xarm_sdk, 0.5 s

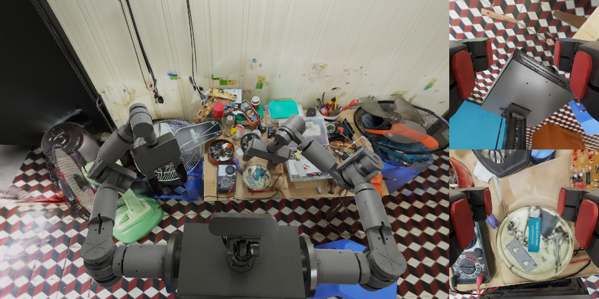R 571 -111 74, 31 10 -95, -21 -96 -17, 106. L 377 304 173, -16 -10 -98, 51 -86 0, 106. Camera -133 34 1333, 52 2 -85, 3 -100 -1
right.set_servo_cartesian([570.6, -111.1, 73.8, -169.8, -15.9, -15.3])
right.set_gripper_position(850)
left.set_servo_cartesian([377.3, 303.9, 173.3, 179.7, 10.6, 30.5])
left.set_gripper_position(850)

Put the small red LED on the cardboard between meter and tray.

right.set_servo_cartesian([570.1, -111.6, 69.7, -169.9, -16.0, -15.3])
left.set_servo_cartesian([377.2, 304.0, 173.2, 179.8, 10.7, 30.5])
